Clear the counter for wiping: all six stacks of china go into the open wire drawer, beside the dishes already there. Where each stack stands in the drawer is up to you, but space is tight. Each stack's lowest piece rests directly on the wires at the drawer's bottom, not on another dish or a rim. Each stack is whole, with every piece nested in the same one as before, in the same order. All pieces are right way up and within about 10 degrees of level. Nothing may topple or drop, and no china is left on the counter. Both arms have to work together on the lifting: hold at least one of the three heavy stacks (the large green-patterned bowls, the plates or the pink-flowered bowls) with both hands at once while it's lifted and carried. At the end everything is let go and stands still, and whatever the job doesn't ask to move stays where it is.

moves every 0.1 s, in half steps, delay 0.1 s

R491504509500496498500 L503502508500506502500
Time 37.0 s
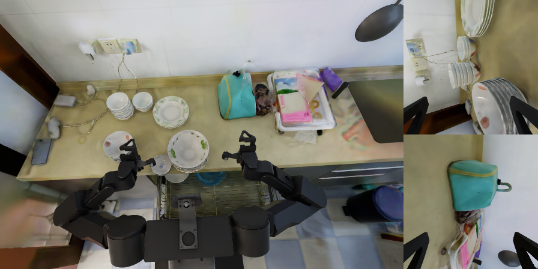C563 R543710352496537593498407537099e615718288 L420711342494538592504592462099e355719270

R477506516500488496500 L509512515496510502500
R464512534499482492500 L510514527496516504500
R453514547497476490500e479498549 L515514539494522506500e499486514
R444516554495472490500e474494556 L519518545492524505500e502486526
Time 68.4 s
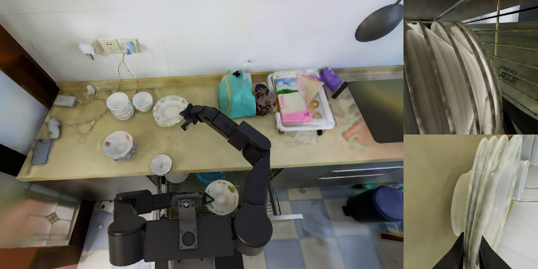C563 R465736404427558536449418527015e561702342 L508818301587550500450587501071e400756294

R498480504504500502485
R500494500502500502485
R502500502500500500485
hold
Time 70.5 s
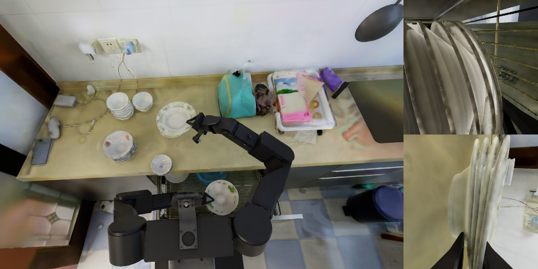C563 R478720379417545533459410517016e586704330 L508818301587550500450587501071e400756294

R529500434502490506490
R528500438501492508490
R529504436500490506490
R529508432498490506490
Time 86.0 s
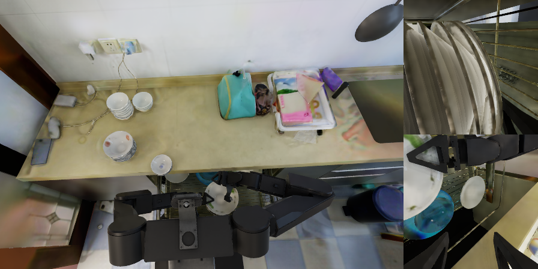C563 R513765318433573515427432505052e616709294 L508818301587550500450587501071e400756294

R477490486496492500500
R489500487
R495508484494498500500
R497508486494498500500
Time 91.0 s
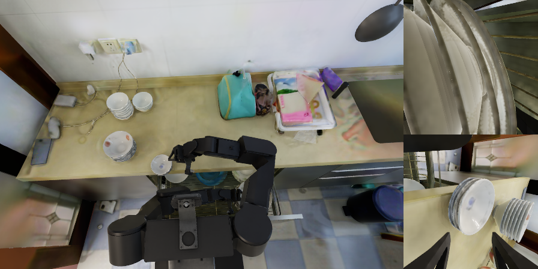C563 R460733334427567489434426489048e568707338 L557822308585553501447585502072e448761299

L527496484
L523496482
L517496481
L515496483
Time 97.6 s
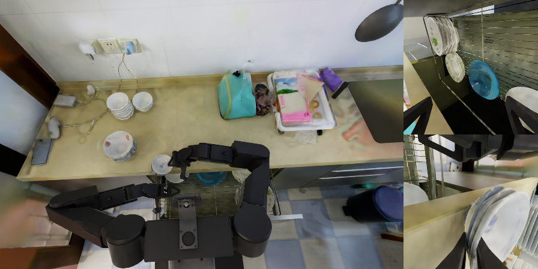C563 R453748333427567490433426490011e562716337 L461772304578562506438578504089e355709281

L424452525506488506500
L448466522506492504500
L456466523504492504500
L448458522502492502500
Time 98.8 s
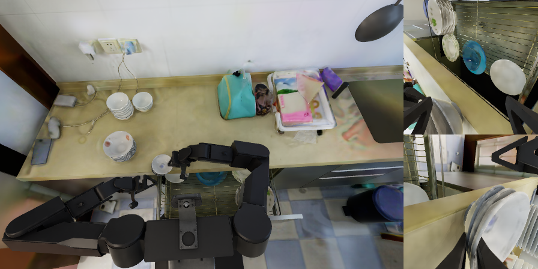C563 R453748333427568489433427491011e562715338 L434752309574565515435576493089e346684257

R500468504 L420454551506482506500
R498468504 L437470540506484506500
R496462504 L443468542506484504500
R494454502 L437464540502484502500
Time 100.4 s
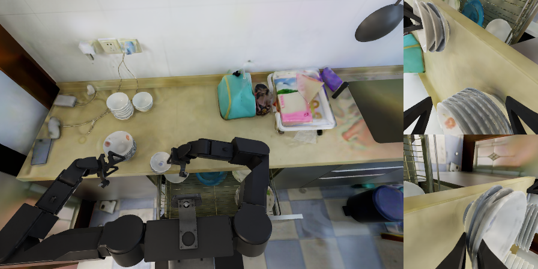C563 R453739334428568489432427491011e561711339 L399731330568565534442576471089e346675242

L423450547506478498500
L437460538506482500500
L448464528506486500500
L452466525504488498500
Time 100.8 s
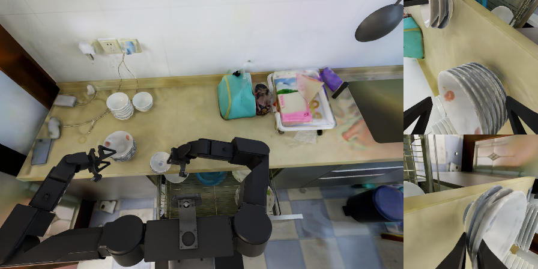C563 R453739334428568489433427491011e561711339 L389725336565564541446577466089e347675241

L450462527506486498500
L456466525506488498500
L466470522504492498500
L475476516504494498500
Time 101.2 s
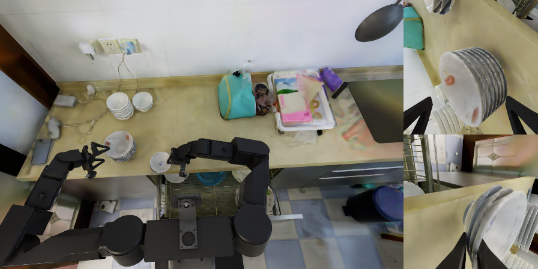C563 R453739334427568489433427491011e561711339 L383722338563564544448577463089e347675241

L479478517506494500500
L479478515504494500500
L477476514506494498500
L477474516506494498500
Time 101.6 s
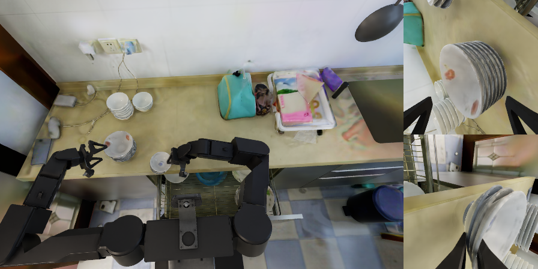C563 R453739334427568489433427491011e561711339 L381721340563563546449577462089e347675241

L475478514504492498500
L477476514504494500500
L483480511504496500500
L489480511506496500500
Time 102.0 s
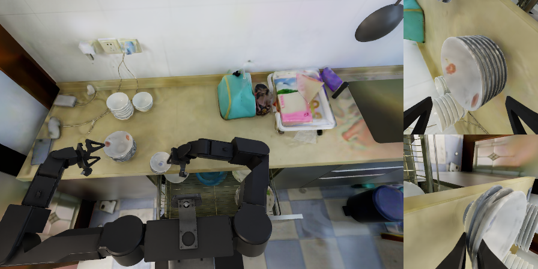C563 R453739334427568489433427491011e561711339 L378719341562563547451578461089e347675242

L489484509506496500500
L489484507
L490486505
L490486505
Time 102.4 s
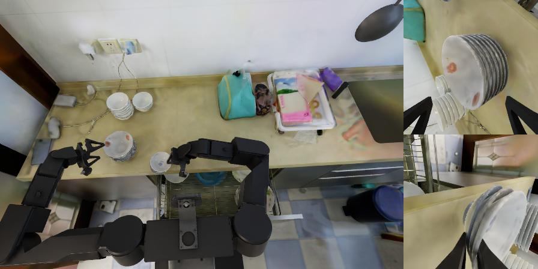C563 R453739334427568489433427491011e561711339 L378719341562563547451578461089e346675242

L490488505
L492490503
L496496502
hold
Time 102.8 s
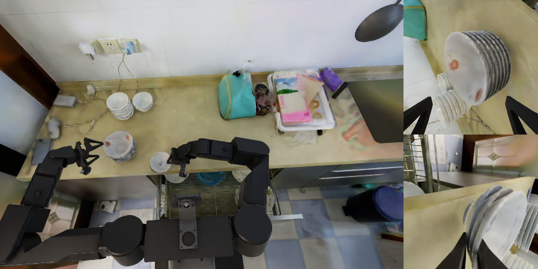C563 R453739334427568489433427491011e561711339 L377718342561562549451579462089e347675241

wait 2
R512498495
R525496488500502502500
R552496478
R574502473498502504500
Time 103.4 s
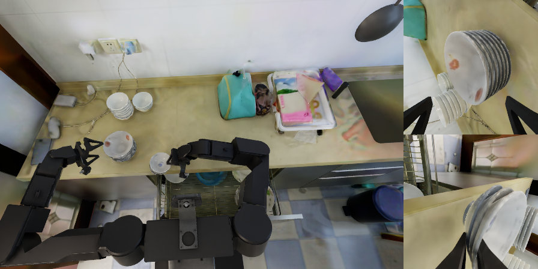C563 R453738332427567489433426490011e562711339 L377718342561562549451579462089e347675241

R586512472
R584512468498504502500
R579508465
R580514468500500504500
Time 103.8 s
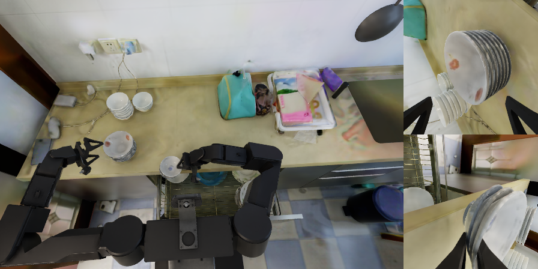C563 R468737326425565490436424492011e577713332 L377718342561562549451579462089e347675241

R580522468
R582532468498500500500
R558526474
R556536472498498496500
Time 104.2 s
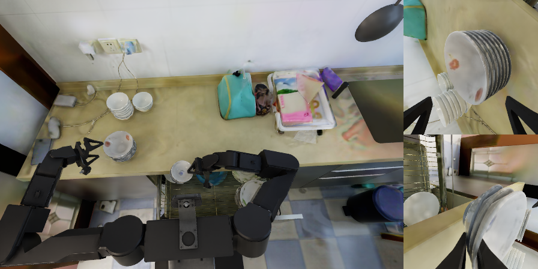C563 R481739321422562489439421491011e592712322 L377718342561562549451579462089e347675241

R557546466498496498500
R571556459496496498500
R556548470494498496500
R544552467494496494500
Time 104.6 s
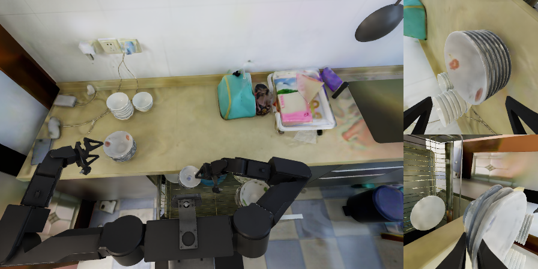C563 R490745316422561486440421488011e602712314 L377718342561562549451579462089e347675241

R536558466498492498500
R545578455492492495500
R540566467491496491500
R528566476494496494500
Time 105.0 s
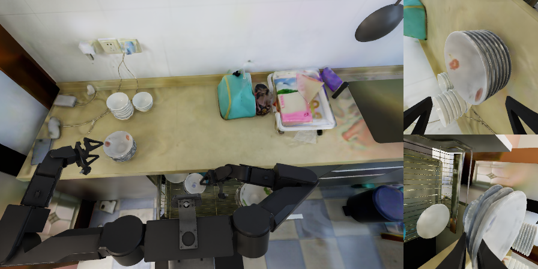C563 R495753309423560480442420484011e606713307 L377718342561562549451579462089e347675241

R520568479500494496500
R526592466493492491500
R526574470491494491500
R516570479492496493500
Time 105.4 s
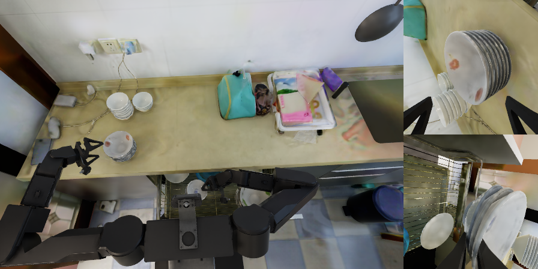C563 R496765305424561476443421480011e606716305 L377718342561562549451579462089e347675241

R503570480498494496500
R500588472495492492500
R496570468492492495500
R488564475494492496500
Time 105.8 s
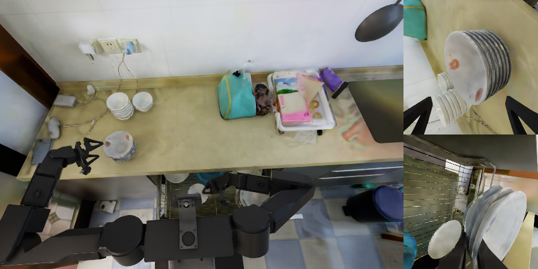C563 R497775304426562474442422477011e605720305 L377718342561562549451579462089e347675241

R479566479498490496500
R468578474496490496500
R482562475494494496500
R480558477494494496500
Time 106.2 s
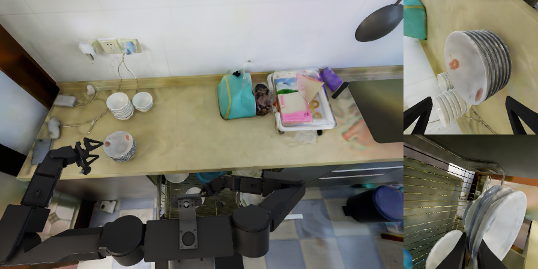C563 R491787302429563469443422473011e597729308 L377718342561562549451579462089e347675241

R471562480498492496500
R455570479496490498500
R472554476496492498500
R471554478496494496500
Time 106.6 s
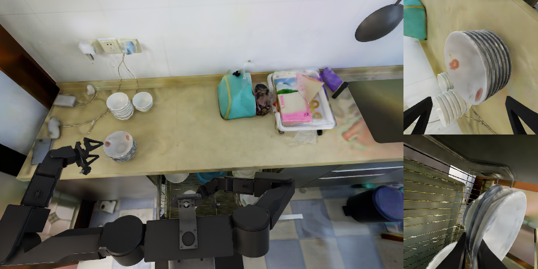C563 R484796300431563466444422471011e589736311 L377718342561562549451579462089e347675241

R463556479496494496500
R446562476496492498500
R462546473496492498500
R468548476496494496500
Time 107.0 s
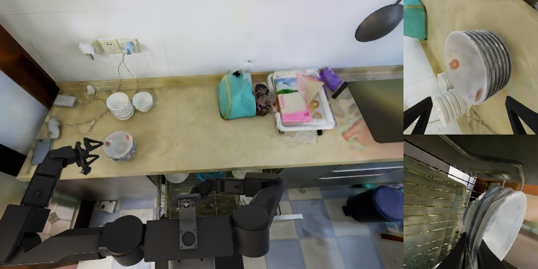C563 R475805299432563463445422469011e578742313 L377717342561562549451579462089e347675241

R462552477498494498500
R444554472496492498500
R440550466496492500500e425532505
R444546468496492500500
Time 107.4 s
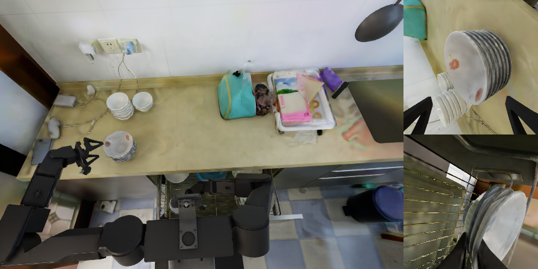C563 R466812297433563460446422467011e568747314 L377717342561562549451579462089e347675241

R474538476496494496500
R489540481
R497548480
R498544476
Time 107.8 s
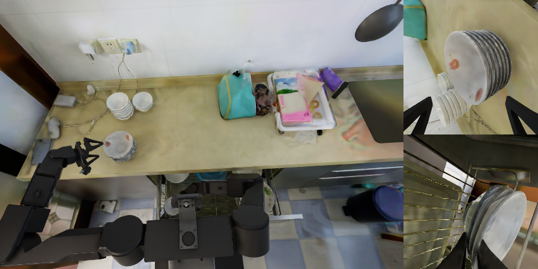C563 R459817296434562459448422466011e559751315 L377717342561562549451579462089e347675241

R498538476
R500536476
R502538478
R504534476
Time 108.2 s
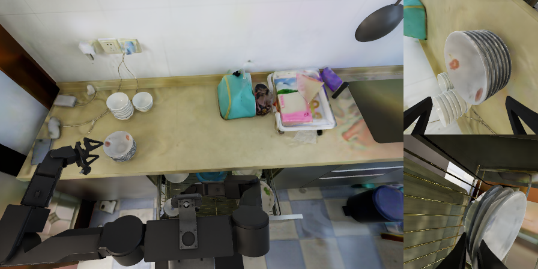C563 R458822295434562458447422467011e556753314 L377717342561562549451579462089e347675241

R504526476
R502522478
R502522478
R502524476
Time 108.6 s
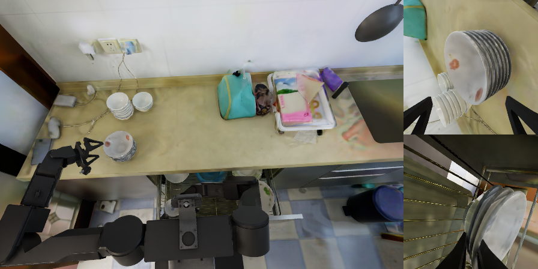C563 R457826295434563458447422467011e554754313 L377717342561562549451579462089e347675241

R504528476
R504522476
R504516476
R504512476
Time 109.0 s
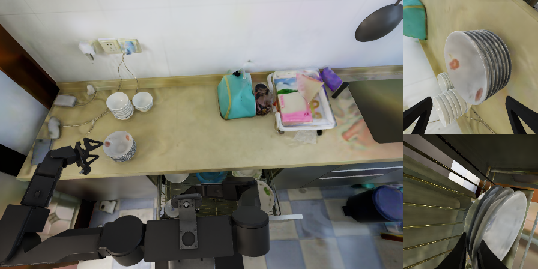C563 R457829295434563458447422467011e553755312 L377717342561562549451579462089e347675241

R504512478
R505508482
R505506492
R506506494
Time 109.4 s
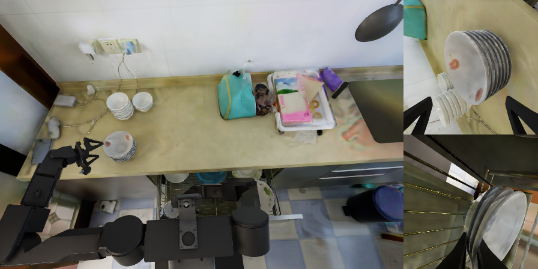C563 R457829293434562457447422467011e553756312 L377717342561562549451579462089e347675241

R506506496
R506506496
R504506496
R504504496
R504504496
R504504498
R504504498
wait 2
R502502500500500500536
R502502500500500500536
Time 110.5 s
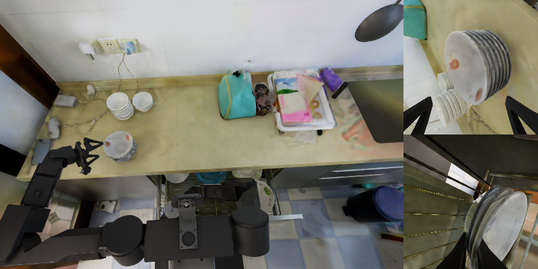C563 R457829293434562457448422467015e553756311 L377717342561562549451579462089e347675241

R500498502500500500525
R499496510502500502506
R499496512
R499496510
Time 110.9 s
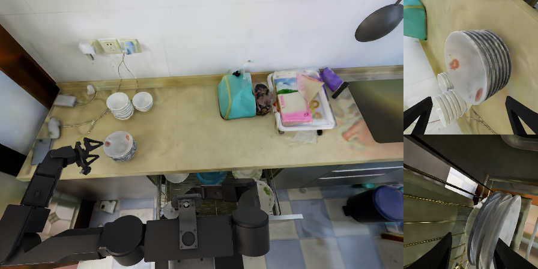C563 R457829291434562456448421467044e553756311 L377717342561562549451579462089e347675241

R498496506
R509486513 L498512498
R521478520 L498528498
R544472527500504502500 L496546494
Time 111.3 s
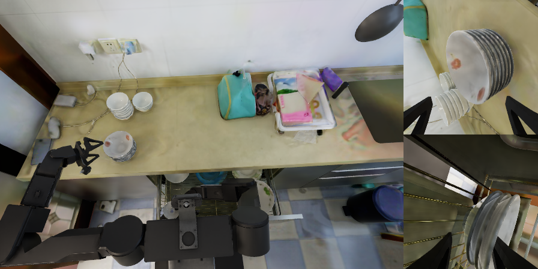C563 R457829292435562456448421466044e554755311 L378717343562560551451580465089e346675242

R562472526498506502500 L495560490492500499500
R575470521496508504500 L495560488492498499500
R571466517495510508500 L496552494494498500500
R563466512495510508500 L501546492494500500500
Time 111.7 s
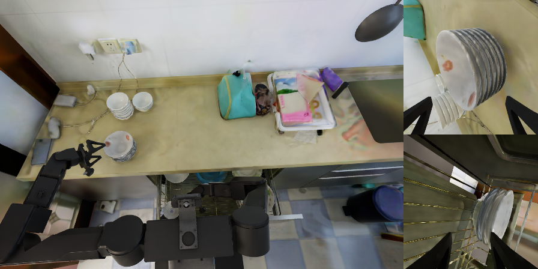C563 R469824295432560457448420469044e565751312 L377724343562560551451580465089e346675243

R564464508496508506500 L502544496
R562458504496510506500 L506542500
R564454504495510508500 L512544503
R544468501498506506500 L512534501
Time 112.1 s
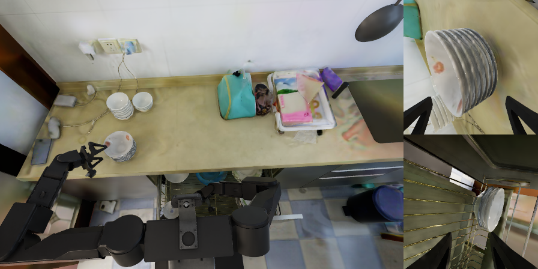C563 R481818297428557460450418474044e578746309 L377729343561560551451580464089e346676244

R542468503498506504500 L512534501494502498500
R546456501498508506500 L514536505
R564448504498510504500 L518544507
R548468503498508502500 L516536501
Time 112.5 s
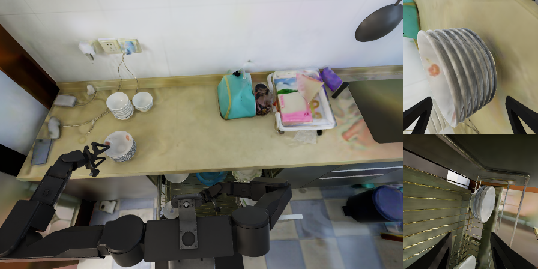C563 R490811298425554463451416477044e588741307 L379732345561560551452580464089e346677246

R540464503498506504500 L514530501
R546454505498508506500 L516532505
R566448507498510504500 L524538508
R550470508500508500500 L520532503
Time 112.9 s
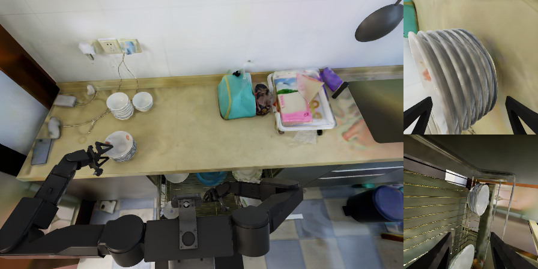C563 R499804298422552465452414481044e597734303 L382736347561560551452580464089e346678249

R541470511500506504500 L514526501
R547462511500506506500 L512524503
R571460519500510504500 L518528505
R555476516500508500500 L516526501
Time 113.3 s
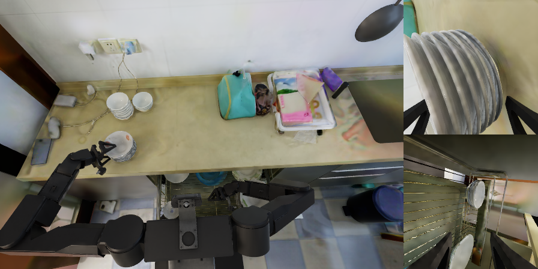C563 R508798299419549469454413484044e605727299 L384737348562560551452580465089e346679252

R547484521500508500500 L508522497494500500460
R550480524500508506500 L502520494496500502460
R576484535500510502500 L504516494496500500460
R562500528500510496500 L510506499500502498460
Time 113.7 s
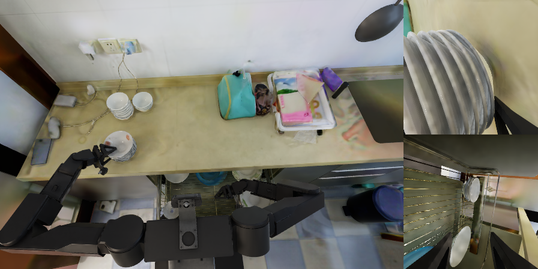C563 R517793302416545471457411486044e611720295 L383741348560562550452578461050e346680253

R560504532500510496500 L512500499500502498460
R560494530500508502500 L510506497498502500467
R580498538500512496500 L512504497498504500468
R588496536501514492500 L510504497498504500468
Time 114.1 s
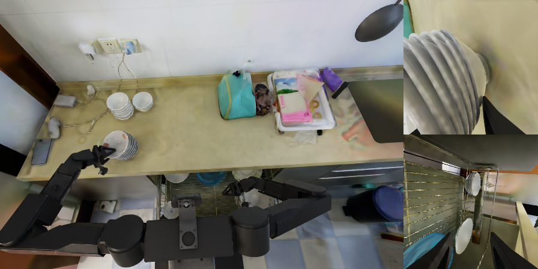C563 R527791306414544474458410488044e614715292 L383740349560561551452579462032e346680253

R582486532502512494500 L510504499
R568486527502510496500 L510504499
R568480527502512494500 L510504499
R571472523502512494500 L510504499
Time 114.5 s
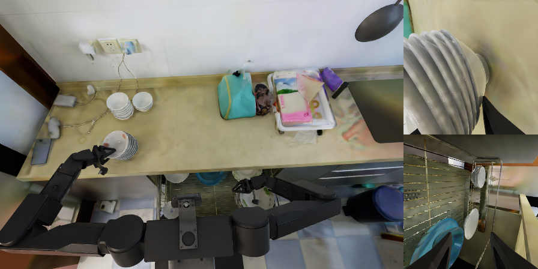C563 R539790310414546478455411491044e618709289 L383741349560561551452579462032e346680253

R563472520502510494500 L508502499
R563468518503510492500 L506502498
R561460514502508494500 L504502498
R561458514504508494500
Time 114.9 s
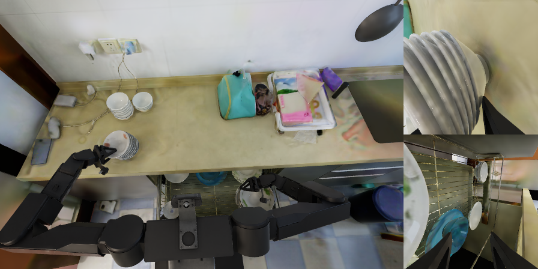C563 R551784312415549483451413494044e622701284 L384741349561561550452579462032e346681253

R559456512505510492500
R558450508503510492500
R560444506505510492500
R558444504505508492500 L500498498
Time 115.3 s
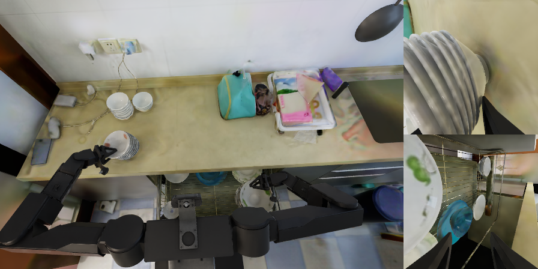C563 R562778314416553488447415495044e624692279 L385741349561561550452579462031e346681254

R552442500502508494500 L500496498
R554438502504508494500 L498494498
R536458503504506496500 L498494500
R534458502502506496500 L496488500
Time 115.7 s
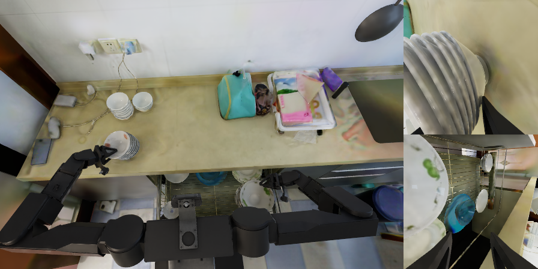C563 R574767313419558493442419497044e626680270 L385741348561562549452579462031e346681254

R532452498500506496500 L496484502
R540450501505508492500 L494482502
R536458501504506494500 L492474501
R524462498502504496500 L492468501
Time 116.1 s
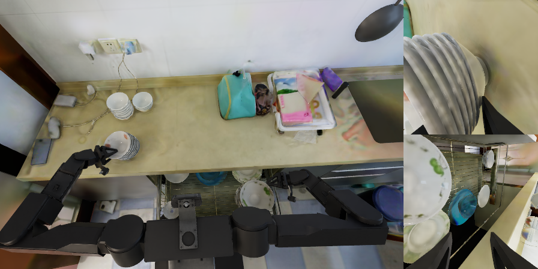C563 R581760313421561496439421499044e626674265 L386741348562562548451578461031e346681253

R514472503 L490460505504496500490
R506482502 L485454507508496501490
R498492502 L481452511508496501490
R498494502 L481448513510496501490
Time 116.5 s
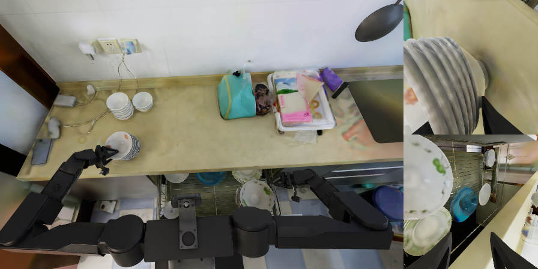C563 R584757313422563498437422499044e626671263 L388740346563564545451577459030e346680253

R498494502 L477446514512494501490
R498494502 L477440516512494501490
R498494502 L477436516514494501490
R500496502 L477432518516494501490
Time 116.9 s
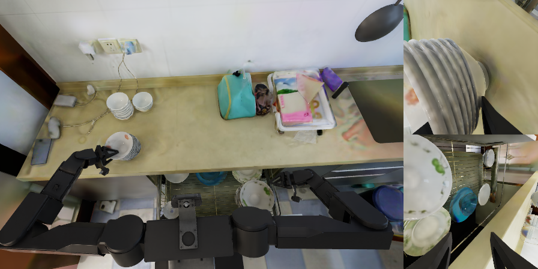C563 R583757313422562498438422499044e626670263 L388739346563565543451576457030e346680253

R502496500 L477434520516494501490
L475436520518494499490
L474436522518494499490
L474438522518494501490
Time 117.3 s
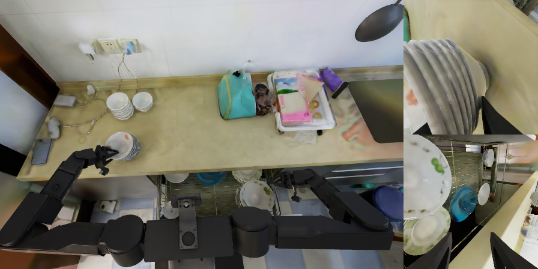C563 R583756313422562498438422499044e626670262 L388739345562566542450575457029e346680253

L474438522518492501490
L474438522518492499490
L476440522518494499490
L484448523516496501490
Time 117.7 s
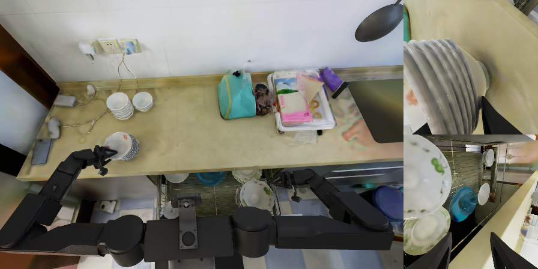C563 R583756313422562498438422499044e626670262 L386737345562565544451576457029e346679252

L490462521512498501490
L495482510
L496500502
L498504500
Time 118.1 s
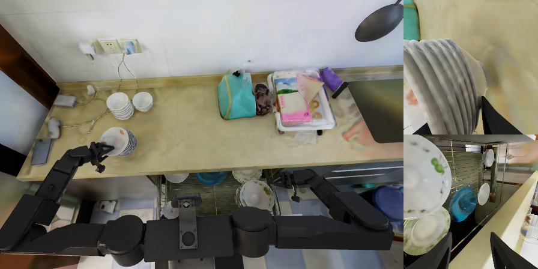C563 R583756313422562498438422499044e626670262 L385731348561562549451578462029e346679250

L498504500
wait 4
L511502491500502500490
L523504484500506500490
L542502469498512500490
L565502456498518498490
L580504447498520498490
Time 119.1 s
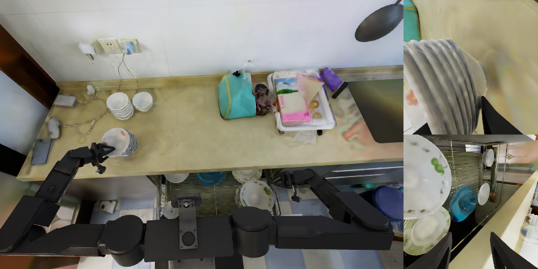C563 R583756313422562498438422499044e626670262 L387730347562562548450578462029e346678250

L582504444498520498490
L574506445498520498490
L570506445498520498490
L570510445496518498490
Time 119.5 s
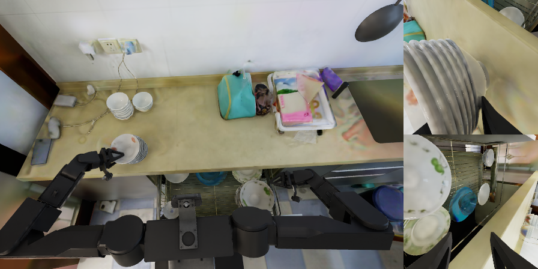C563 R583756313422562498438422499044e626670262 L401729338568561540446579470029e346677247

L572510443496518498490
L555512456496514498490
L556516452494516498490
L560518448494516500490
